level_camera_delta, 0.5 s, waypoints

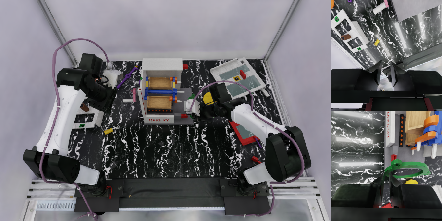R 124 848 473, -68 71 20, 1 -27 96, 12. L -243 704 435, 19 94 30, 88 -2 -47, 26. Camera 959, -1 86 52, 100 1 0

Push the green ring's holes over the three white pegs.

R478473570523491534488 L427509468498454492499
